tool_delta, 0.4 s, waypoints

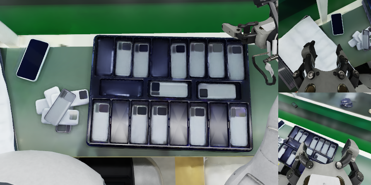R 246 571 305, -32 57 76, 92 0 39, 121. L -568 714 186, 26 73 63, 92 1 -40, 64. Camera 900, -3 98 19, 100 3 0

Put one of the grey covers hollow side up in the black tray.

L491661553498454506499
